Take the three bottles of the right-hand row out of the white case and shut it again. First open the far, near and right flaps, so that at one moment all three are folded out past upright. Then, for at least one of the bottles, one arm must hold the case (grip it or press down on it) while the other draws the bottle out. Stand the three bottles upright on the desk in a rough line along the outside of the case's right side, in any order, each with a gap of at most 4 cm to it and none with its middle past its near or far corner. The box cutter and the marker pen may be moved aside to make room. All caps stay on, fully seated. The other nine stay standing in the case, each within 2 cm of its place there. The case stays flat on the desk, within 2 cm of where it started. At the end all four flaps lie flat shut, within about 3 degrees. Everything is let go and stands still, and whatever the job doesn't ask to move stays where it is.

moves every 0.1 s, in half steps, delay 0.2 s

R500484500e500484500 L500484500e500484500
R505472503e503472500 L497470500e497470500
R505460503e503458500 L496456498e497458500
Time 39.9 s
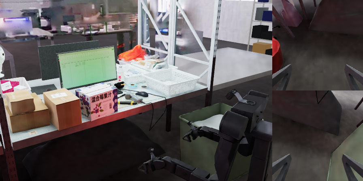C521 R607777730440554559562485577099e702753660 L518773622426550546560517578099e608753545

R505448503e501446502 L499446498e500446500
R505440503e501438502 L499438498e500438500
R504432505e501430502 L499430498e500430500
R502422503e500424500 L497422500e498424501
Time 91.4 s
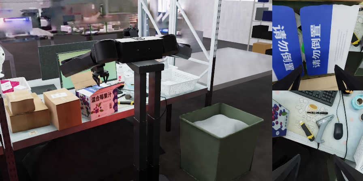C521 R509646776472594520558500581063e596601740 L444671729509599511572486568060e399612670

L511506501
L509506500
L509506500
L509506500
L507506499
L504504497
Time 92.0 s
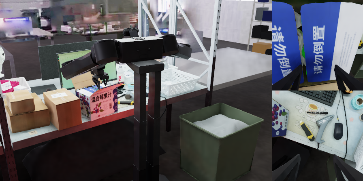C521 R509646776472594520558500581063e596601740 L444674729509599510571486569060e399616670

hold
hold
L502504501
L502506501
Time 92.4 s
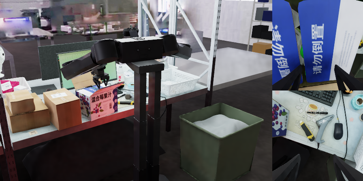C521 R509646776472594520558500581063e596601740 L445675729509599510571486569060e400616670

L502510501
L500510500
L500512500
L500514500
L500508500
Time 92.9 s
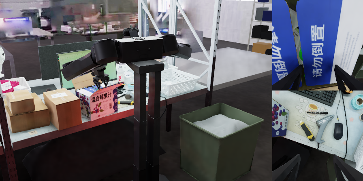C521 R509646776472594520558500581063e596601740 L445677729510599510571486569060e400617670

hold
hold
hold
L506496505498502499500
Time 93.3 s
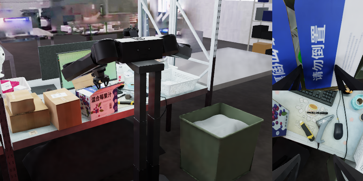C521 R509646776472594520558500581063e596601740 L445678729510599510571486569060e401618670

L513492509
L511480510504502497500
L509470509507502495500
L507456508516502486500
L509442509525502477500
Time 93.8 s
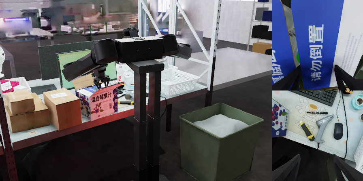C521 R509646776472594520558500581063e596601740 L446678729510599509570486570060e401619669

L513434513530504472500
L516432513528504472500
L528432521522504480500
L536436527515502488500
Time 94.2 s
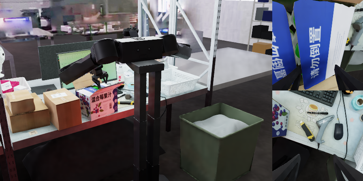C521 R508646776472594520558500582063e596601740 L445670731524594523566467567061e397622663

L550442534507504495500
L557442542504506497500
L572444557503508499500
L576460561499508502500
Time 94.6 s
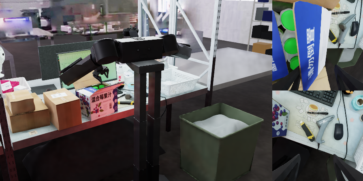C521 R508646776472594520558500582063e596601740 L449661735529591529563459566061e399623663

L552480543495504504500
L534488544495500509500
L537492546496500507500
L542496546496500507500
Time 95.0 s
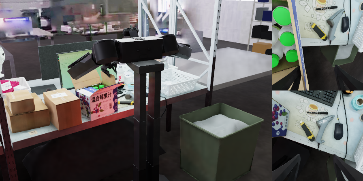C521 R509646776472594520558500582063e596601740 L463655745531591528565458563061e408618677

L523496530497500505500
L498454513496500507500
L487412504495500511500
L489418512503502508500
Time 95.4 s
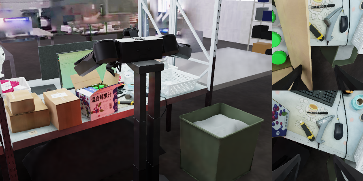C521 R509646776472594520558500581063e596601740 L471655751529593524566463565061e415614685

L493458510506502505500
L504502493
L504506493
L503502495
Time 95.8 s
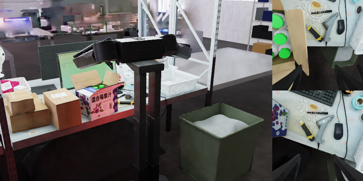C521 R509646776472594520558500581063e596601740 L468643753525594525567465566061e415605688

L503502495
L502502496
L502502496
hold
hold
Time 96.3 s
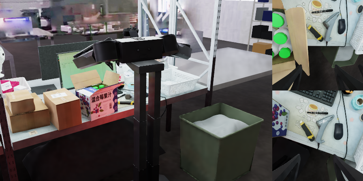C521 R509646776472594520558500581063e596601740 L468644752525594524567465566061e414605688

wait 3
R481496484500504500500 L478500478501502503500
R463494466500506500500 L456502458
R441492448500500500500 L437504448503504504500
R431492441499498502500e450492524 L435506447
R433488446501498503500e447482525 L442504446503504504500
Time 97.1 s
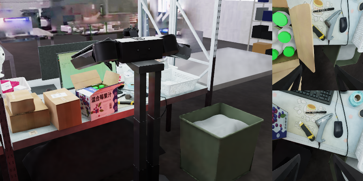C521 R508646774475594522564500577063e594601740 L465644748525594524569466563061e410605685

R444488447500498500500 L448504447504506502500
R443492445500500500500 L445506448503506504500
R439494443500500500500 L442508446503504504500
R438490445501498503500e435476523 L444510447503504504500
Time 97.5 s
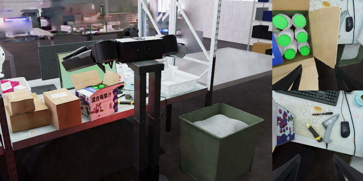C521 R498645766475594523568500573063e585600744 L454645738524594525572466560061e399606674

R441488448501500503500e433466522 L445516448503506504490
R448490447501500498500 L445522448503508504490
R443494445500498500500 L445524448503506504495
R439498438 L443528449504506504500
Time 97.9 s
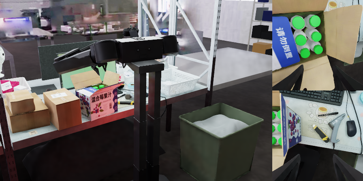C521 R488643758476594524572501570063e573597748 L444648728523594526575465556052e390605661

R437492442502496501500e414468511 L445528453504508504500
R435492438e409462508 L442530451503506504500
R459490457504494497500 L459516470
R460498455 L460518469502502505500
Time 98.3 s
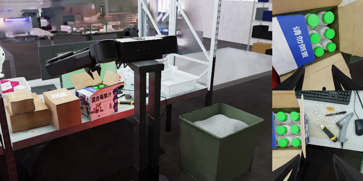C521 R478643748476594524573501568063e559595750 L435653719524593527580465549050e383605647

R457504452 L458518468506508505500
R438498437500494500500 L445530450502506505500
R451496455502494501500 L454522463
R458508463e442490491 L458522468503502504500
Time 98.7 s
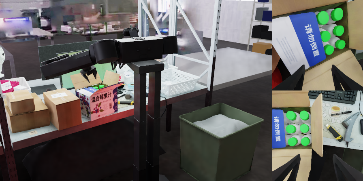C521 R470643739477594524573501568063e547592750 L428657712525593528583465544050e379605636

R457522465e437498488 L454524466505508503500
R447528449 L437538448502504505500
R465548467 L452540467
R491574491 L470544485
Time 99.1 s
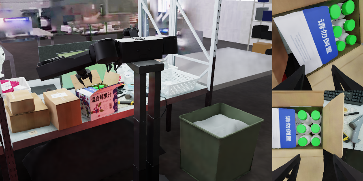C521 R461644731475594525572500570063e535593749 L421662705526592530585464537050e377604626

R510590507497504496500 L482546495498498504500
R512560511497506496500 L485530499
R519548521499506497500 L489530504
R520546528 L496530512
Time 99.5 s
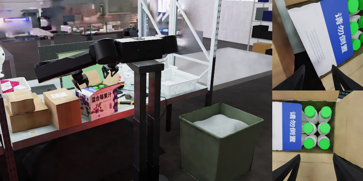C521 R457656726474594523570502571063e530602746 L416670700524593529586466538050e377604620

R526554529499506497500 L498536508
R524550523500506496500 L499530506e507524504
R513526518 L492516507e504518500
R508524511e512524495 L499506511
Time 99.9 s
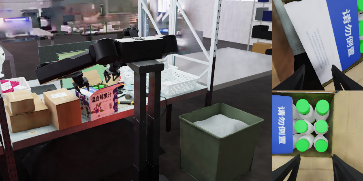C521 R459664729475594523570502571063e534608746 L417676701524593529586466538050e377607621

R507526508e513530493 L495496520
R512534504496504498500 L496494521
R508522511 L495496518
R508518515 L494494517
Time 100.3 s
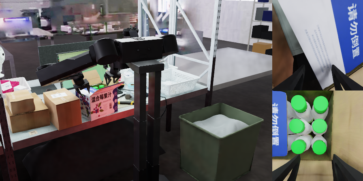C521 R460669729475594524570500571063e535612745 L418679701524593528586466538050e378610622

R507520513 L494496517
R508522511 L494496517
R508516511 L492496516
R507510513 L491494513
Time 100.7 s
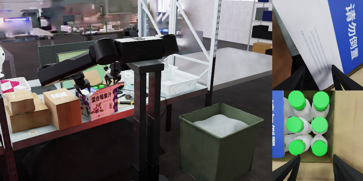C521 R461672729475594523570501571063e536615744 L419679702524593528586466538050e378610623

R505506512 L489494512
R505506512 L489494512
R505504512 L489494512
R506504510 L495492511
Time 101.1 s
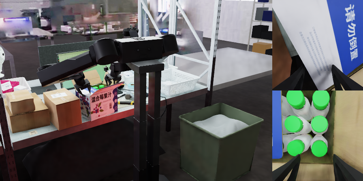C521 R461673729475594523570501571063e537616744 L419679702524593528586466538050e378611623

R505504507 L496494507
R502502505 L497494505
L498496504
L499496502
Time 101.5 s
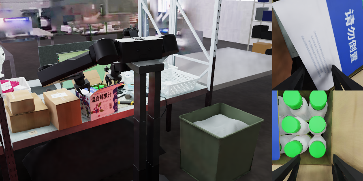C521 R461674730476594524571501570063e537617744 L418679703523593529586466539050e379611624

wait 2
L502502501
L504508497
L506510496
L506512492
L508512493
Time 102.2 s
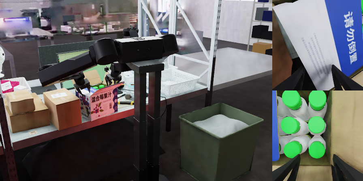C521 R461674731476594524571501570063e537617744 L418679704523593530586467539050e379611624

L509512491
L509512491
L510514489
L512516490
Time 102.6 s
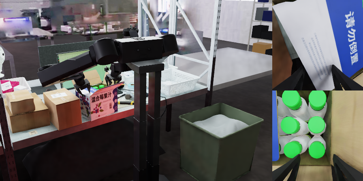C521 R461674731476594524571501570063e537617744 L418679704522593530586467539050e379611624

L513518488
L513518488
L513518488
L513518488
L513518488
L513518488
L513518488
R498508499501500498484 L513518488
R497518501501500498484 L513518488
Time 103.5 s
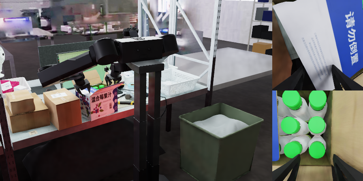C521 R461674731476594524571501570063e537617743 L418679704522592531586467539050e379612623

R494526499499498497492 L513518488
R493526496 L513520488
R493516496 L513520488
R496512494 L514520487
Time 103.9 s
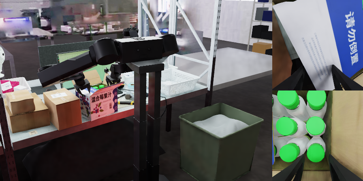C521 R461677732476594524571500570047e537619743 L418679704522592531586466539050e379612623

R496514494 L513520488
R496516494 L514520487
R496518494 L514520487
R497520496 L514520487
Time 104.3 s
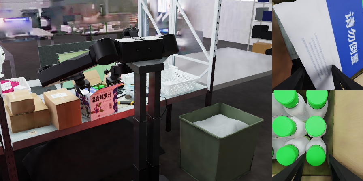C521 R461679732476594524571500571047e538620742 L418679704522592531586466539050e379612623

R498520495 L514520487
R497512496498502499479 L514520487
R497506496500502500479 L514520487
R496502494500500500488 L514520487
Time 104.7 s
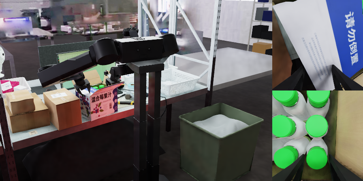C521 R460682732476594524571500571042e538622741 L418679704522592531586466539050e379612623

R497502492501498498489 L514520487
R496502494498498499489 L514520487
R496500494e497508496 L514520487
R497500496 L514520487
R498502495 L514520487
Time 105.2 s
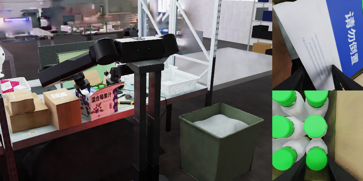C521 R461682732476594524571500570037e538622741 L418679704522592531586466539050e379612623

R500502496 L514522487
R497500496 L514520487
R497500496 L514522487
L514522487
L514522487
L514520487
R498480499 L514522487
R495460502 L514520487
R489426503 L514520487
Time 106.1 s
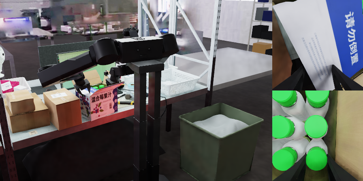C521 R460682732476594524571500570037e538622741 L418679704522592531586466539050e379612623

R484398505 L514522487
R483380503505496507490 L514522487
R484376501505494507490 L514522487
R486378497504492506490 L514522487
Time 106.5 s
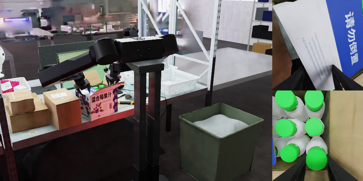C521 R461673733480595523573499568037e536615744 L418679704522592531586466539050e379612623

R487378498505494507490 L514522487
R488380496505494507490 L514522487
R488378496505494507490 L514522487
R488372496505494507490 L514522487
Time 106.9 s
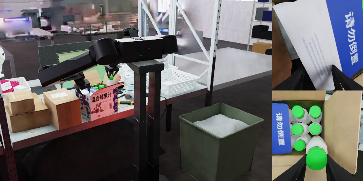C521 R460654733480595523573499569037e534600747 L418679704522592531586466539050e379612623

R489368495505494507490 L514522487
R491362495505496507490e502374496 L514522487
R493360496505494507490e506368492 L514522487
R500358509510492507490 L514522487
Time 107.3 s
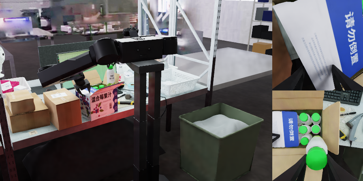C521 R460634733481596522573499568037e533583748 L418679704522592531586466539050e379612623

R513368518505496507490 L514522487
R535410538504500505490 L514522487
R551438559504504506490e586448499 L514522487
R559456564503504504490e590456499 L514522487
